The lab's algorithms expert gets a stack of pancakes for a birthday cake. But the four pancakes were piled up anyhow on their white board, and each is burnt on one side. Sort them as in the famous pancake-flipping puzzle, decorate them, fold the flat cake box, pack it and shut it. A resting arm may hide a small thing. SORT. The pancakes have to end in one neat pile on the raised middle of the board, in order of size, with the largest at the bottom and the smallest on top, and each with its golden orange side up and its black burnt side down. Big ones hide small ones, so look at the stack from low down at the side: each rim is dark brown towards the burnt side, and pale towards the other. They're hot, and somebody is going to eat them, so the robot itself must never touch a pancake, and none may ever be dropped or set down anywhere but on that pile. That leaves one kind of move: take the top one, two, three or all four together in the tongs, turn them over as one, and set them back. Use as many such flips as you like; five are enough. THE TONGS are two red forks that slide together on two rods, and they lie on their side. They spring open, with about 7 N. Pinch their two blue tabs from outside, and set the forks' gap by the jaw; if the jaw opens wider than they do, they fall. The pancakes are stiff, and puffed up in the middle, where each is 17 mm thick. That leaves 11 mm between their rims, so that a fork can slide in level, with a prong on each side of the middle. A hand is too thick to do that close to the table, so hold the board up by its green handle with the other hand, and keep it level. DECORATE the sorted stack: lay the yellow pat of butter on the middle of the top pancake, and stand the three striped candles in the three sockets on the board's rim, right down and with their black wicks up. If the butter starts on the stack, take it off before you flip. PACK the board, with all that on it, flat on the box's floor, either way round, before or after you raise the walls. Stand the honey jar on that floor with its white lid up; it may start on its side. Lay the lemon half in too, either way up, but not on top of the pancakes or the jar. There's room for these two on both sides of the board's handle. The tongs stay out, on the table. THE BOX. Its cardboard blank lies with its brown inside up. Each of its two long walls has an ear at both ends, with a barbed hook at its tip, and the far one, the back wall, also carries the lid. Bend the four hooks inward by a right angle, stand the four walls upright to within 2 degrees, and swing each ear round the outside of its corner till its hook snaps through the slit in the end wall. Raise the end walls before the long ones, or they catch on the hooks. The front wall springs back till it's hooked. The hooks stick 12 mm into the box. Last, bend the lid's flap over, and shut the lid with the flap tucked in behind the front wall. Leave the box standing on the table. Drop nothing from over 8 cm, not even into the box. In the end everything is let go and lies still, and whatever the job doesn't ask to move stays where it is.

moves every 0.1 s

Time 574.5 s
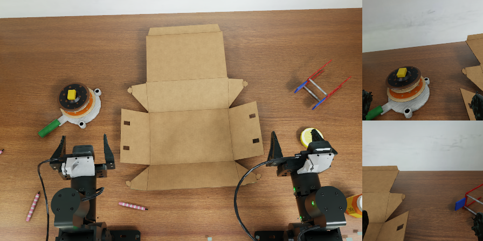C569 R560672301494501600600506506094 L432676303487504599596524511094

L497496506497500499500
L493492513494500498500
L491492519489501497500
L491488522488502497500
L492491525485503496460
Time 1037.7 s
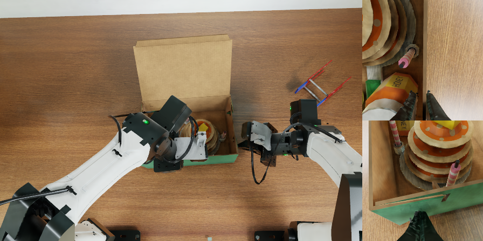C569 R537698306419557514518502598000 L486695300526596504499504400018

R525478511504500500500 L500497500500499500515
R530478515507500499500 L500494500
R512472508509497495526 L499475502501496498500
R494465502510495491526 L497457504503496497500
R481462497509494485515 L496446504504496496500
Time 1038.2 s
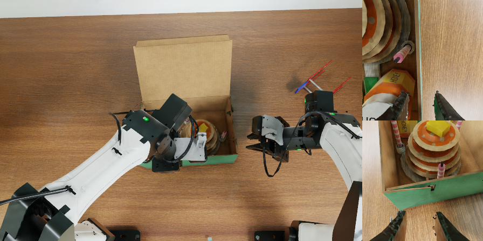C569 R541688307421560513516498599026 L486691299525597502497502400026

R476464495506495481500 L495442506506495494500
R476477494502497478500 L493443504505494493474
R478487494500499477500 L492445501504494492474
R483496495499501478500 L491443499504494490494
R487500497500502479500 L492441497504495488500
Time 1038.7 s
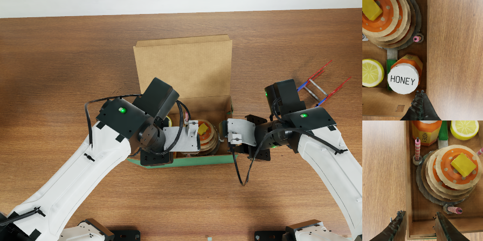C569 R527680302437577505502494600026 L481674300528596506500507400000

R489502499500503481500 L493440495503495487500
R485504499501501479500 L485453490502494484500
R481506498501500477500 L477466485501492480500
R480508497502500476500 L471483483501492476500
R481508499504500477500 L472499481501494474500
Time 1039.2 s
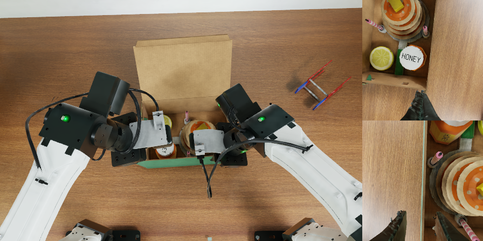C569 R515682298459591500492497600026 L469664298544589514512509401000

R491504504504503484500 L478512482501496474500
R499500508504504490500 L484516485503498475500
R504496510504505495500 L493510487503500479500
R504497507503503497500 L495510490504500480500
R505500503502502497500 L493513492504498480500
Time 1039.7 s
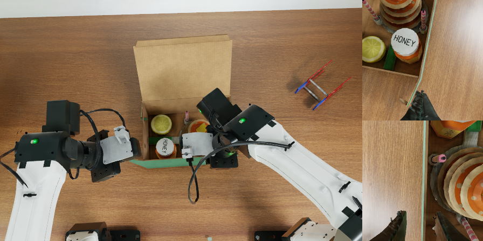C569 R513684298469595502494496600026 L458676294562577518521506402000

R505501502502501497500 L492515492504498481500
R504501502502501498500 L492517494505498482500
R504501501 L492517497506498483500
R505501500 L493517498505498484500
R505501500 L495510499505499487500
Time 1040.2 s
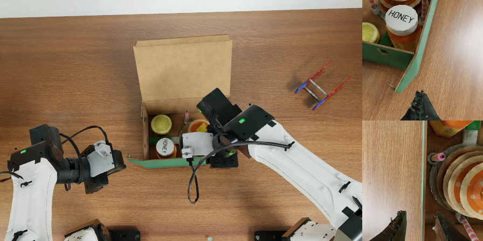C569 R514684298469595502494496600026 L451689291573565522526504403000

R505501500 L497506501505498489500
R505501500 L498503502505498490500
R505501500 L498502501503497491500
R504500500 L499501502503497492500
R503500500 L499500503502496493500
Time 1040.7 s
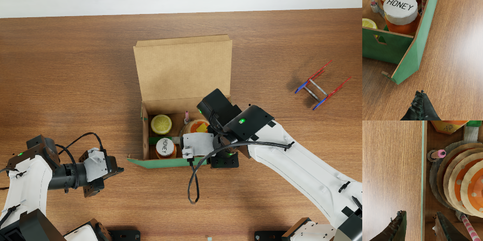C569 R514684298471596502494496600026 L449695291577559524525506403000

R502499500 L500499502501496493500
L500497502501496493500
R501498500 L501495502501496494500
R501498499 L501493503500496495500
R501498500 L503493501499496495500
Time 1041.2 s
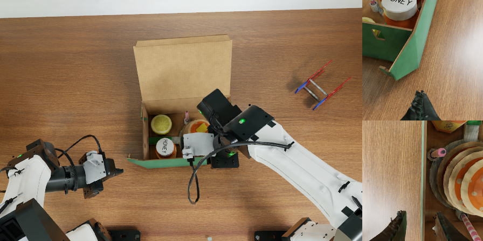C569 R515684298471596503494496600026 L448697290579557525525507403000

L504495499497496495500
R501498500 L503495500497496495500
R501498500 L502494501498495495500
R500498500 L502493502498495496500
R501498500 L502493502499495496500
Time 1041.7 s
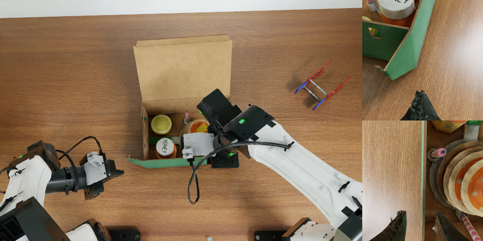C569 R515684298471596503494496600026 L449698290579556524525507403000

R501498500 L502492503499495496500
R501498500 L502492503499495496500
R501498500 L502492503499495496500
R501498500 L502491503498495496500
R500498500 L502491503498496496500
L502491503498495496500
L502491503498495496500
L502491503498495496500
L502491503498495496500
L502491503498495496500
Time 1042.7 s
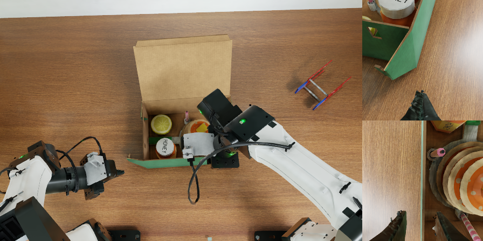C569 R515684298471596503495495600026 L449698290579556525525507404000

L500486507501495495500
L499482511503494495500
L497485511504496497500
L497488509503497499500
L498494505
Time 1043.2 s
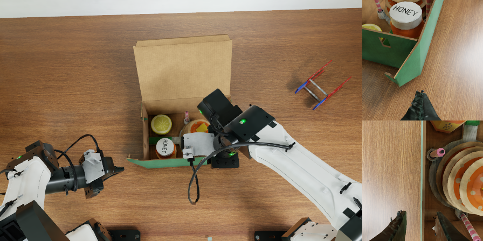C569 R515684298471596503495495600026 L449695291580552528530506405000

L498498502500499500500
L499501500499500501500
L499504498498501501500
L499505497
L499505497
L499505497
L499505497
L499505497
L499504497
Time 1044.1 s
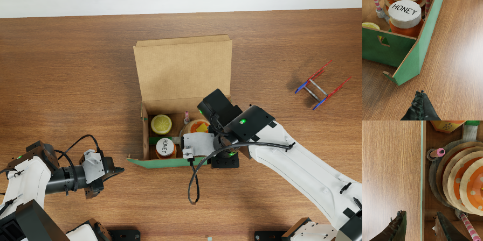C569 R515684298471596503495495600026 L449696291580553528530505405000

L499502498
hold
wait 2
R498505500
R496511501
R495516501
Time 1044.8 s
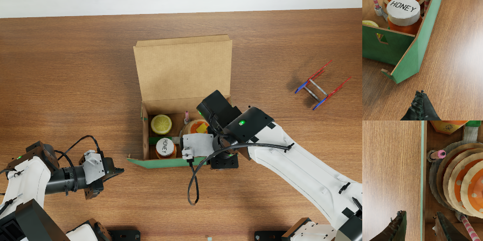C569 R514685298470595504494494600026 L449696290580553527529505404000

R495519502
R495521501
R495524501
R498519500
R500514500
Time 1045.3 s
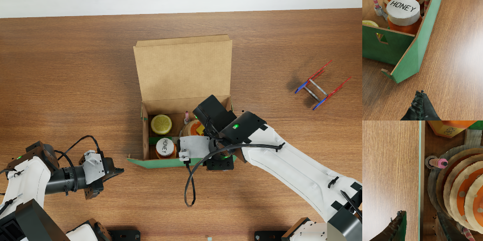C569 R512690298470595504494494600026 L449696290580554527529505404000

R500509501
R500508501
R500508501
R500508501
R500508501 L509504507
R500508501 L518507514501500501500
R499507501 L520505522
R500504500 L519499525496497496500
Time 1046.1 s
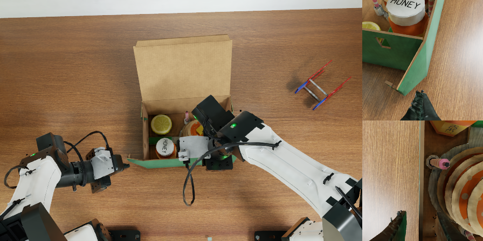C569 R512691299471596503495495600026 L452699295578556527526511404000

R500502500500500500475 L518496526495496495500
R500502500500500500475 L518495524494497494500
R500501500500500500494 L516492521496497495500
R500502500495500500500 L511491516497497495500
R501503499490500499500 L507490512499498496500
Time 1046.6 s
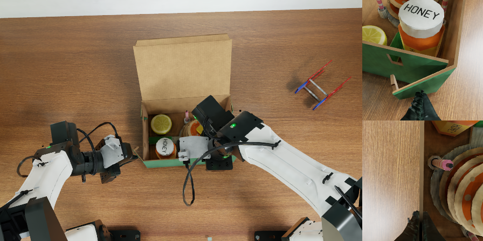C569 R512691298471596502495497600002 L457701301578557526528505404000

R499502500491500500500 L505490510501499497500
R498502499494499501499 L504490510502500497500
R499502498496499501499 L504490509503500497500
R499502498496499501499 L504490510503500497500
R498502498496499501499 L504490509503500498500
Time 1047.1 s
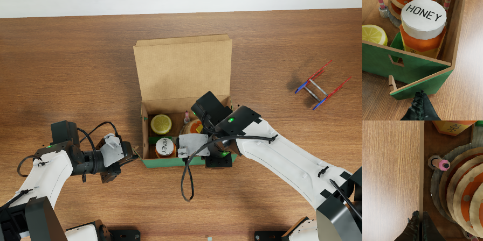C569 R512691299471596499495499600002 L457701301578557526529503404000

R499502498496499501499 L504490509503501498500
R499502498496499501499 L508490511503501498500
R499502498496499501499 L511490513504501498500
R498502498496499501499 L510490512503501498500
R498502498496499501499 L511491508502501497500
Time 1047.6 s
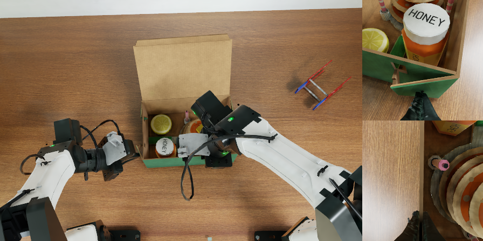C569 R512691299471596498495500600002 L458701302578557526529504404000

R499502497496499501499 L512492506502502497500
R499502497496499501499 L512492505502503497500
R499502497497499501499 L513493503502503497500
R498502497497499501499 L514493502502504497500
R499502497497499501499 L515494500502505497500
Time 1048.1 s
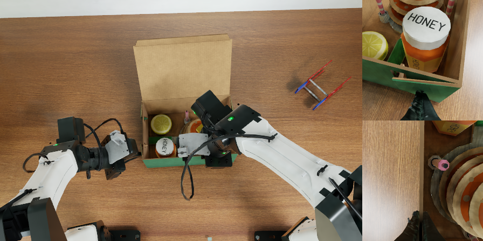C569 R512691299471596498495500600002 L460701303578557525528504404000

R499502497497499501499 L514494500502505497500
R498502497497500501499 L513493500502504496500
R498502497497500501499 L511493500501503496500
R498502497497500501499 L511493500501503496500
R498502497497500501499 L511493500501503496500
R498502497497499501499 L511493500501503496500
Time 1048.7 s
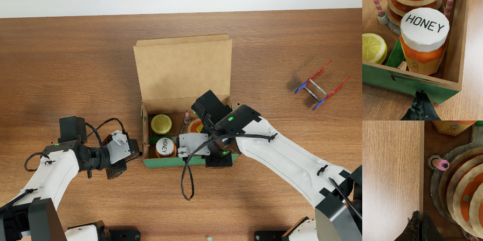C569 R512691299471596498495500600002 L460701303578557525526505404000

R498502497497499501499 L511493500501503496500
R498502497497500501499 L510493500501503496500
R498502497497500501499 L510493500501503496500
R498502497497500501499 L510493500501503496500
R498502497497500501499 L510493500501502496500
R498502497497500501499 L510493500501502496500
R498502497497500501499 L510493500501503496500
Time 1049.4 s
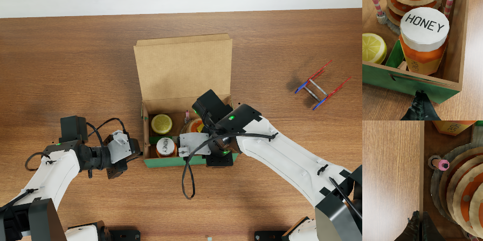C569 R512691300471596498494500600002 L461701303578558524526505404000

R498502497497500501499 L509493499501503496500
R498502497497500501499 L509493500501503496500
R498502497497500501499 L509493500501503496500
R498502497497500501499 L509493500501503496500
R498502497497500501499 L509493500501503496500
R498502497497500501499 L509493500501503496500
R498502497497500501499 L509493500501503496500
R498502497497500501499 L509493500501503496500
R498502497497500501499 L509493500501503496500
R498502497497500501499 L509493500501503496500
R500501499498500500499 L497487503502502498500
R502500502500500500499 L484481506503501499500
R502500501 L474478509505500500500
R501500501 L468480512508500502500
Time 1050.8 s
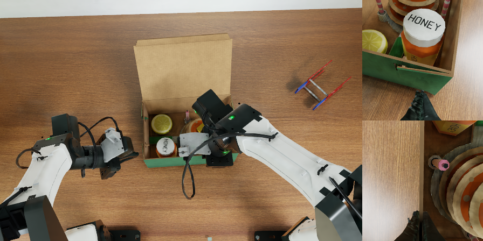C569 R512691300471596498494500600002 L456697302579558522528500404000

L481472516511502505534
L494464520513505506534
L499467519512504506519
L501465520511504507500
L503463521508503508500
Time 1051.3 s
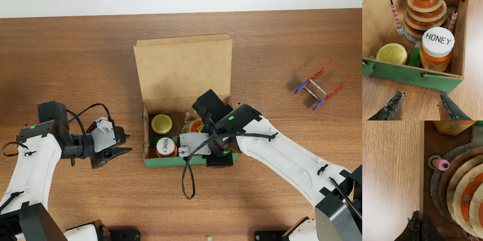C569 R512691300471596498494500600002 L454686308577559525523511403034

L503458525509503509500
L501465520507501508500
L501468521506500508500
L503467524505500508500
L504463529506501509500
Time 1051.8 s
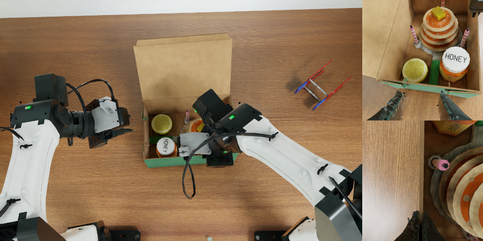C569 R512691300471596498494500600002 L457672317573563527516522404034

L504465531506500509500
L503468532506500509500
L503468532507500509500
L501476524505499507500
L502478525506499507500
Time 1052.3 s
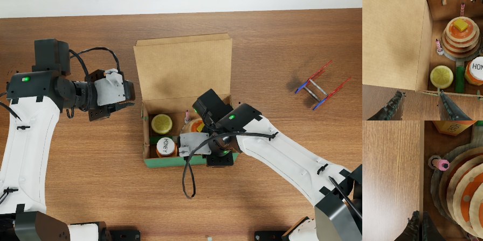C569 R512691300471596498494500600002 L459659328568566530511532406034

L504476529507499508500
L506472536509500509500
L503479527507499507500
L502483529508499507500
L503483534510498507500
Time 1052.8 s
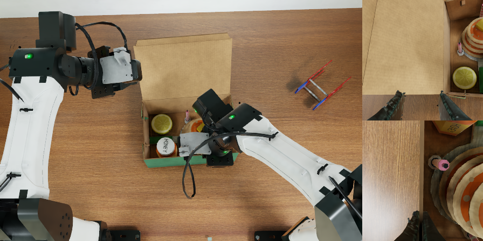C569 R512691300471596498494500600002 L462651339564568535506542409034

L505482538512499507500
L504483534511498506500
L503488530510498506500
L503491527509498505500
L502493524508498504500
